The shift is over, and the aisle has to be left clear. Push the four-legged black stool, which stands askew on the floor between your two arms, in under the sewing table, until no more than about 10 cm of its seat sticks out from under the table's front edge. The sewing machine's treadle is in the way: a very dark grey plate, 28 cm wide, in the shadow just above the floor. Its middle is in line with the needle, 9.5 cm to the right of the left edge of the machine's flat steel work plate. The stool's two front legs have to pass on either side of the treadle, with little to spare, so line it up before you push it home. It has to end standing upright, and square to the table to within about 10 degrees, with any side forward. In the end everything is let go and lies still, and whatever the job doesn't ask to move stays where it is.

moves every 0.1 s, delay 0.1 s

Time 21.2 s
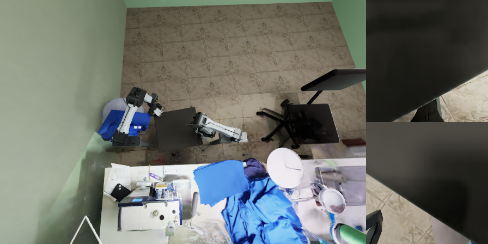C578 R436823346515597481434495425099 L555824290484599499536507593000

R514487506499499493500 L488460520497476505500
R513488507499500494500 L492464523497474503500
R514488509499500495500 L495467523497475503500
R512489511499500495500 L487471529498474505520
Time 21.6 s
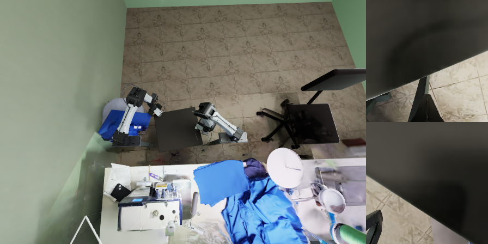C578 R436823346515597480435494425099 L556814299489599492520511597000

R511491512499501496500 L481474535499474506520
R510493512500501497500 L478477538500475507513
R509495511499501498500 L474480541500474507520
R508497508499502499500 L475483541499472506520
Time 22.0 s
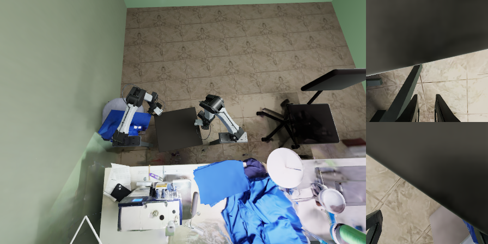C578 R436822348513597479435492425099 L554810308493599486504514599025

R509498507 L477485532500477507509
R509498505499502499500 L478486535501476507520
R509498502497502500500 L481487535499475504520
R507499498497502500500 L483489531501479505510
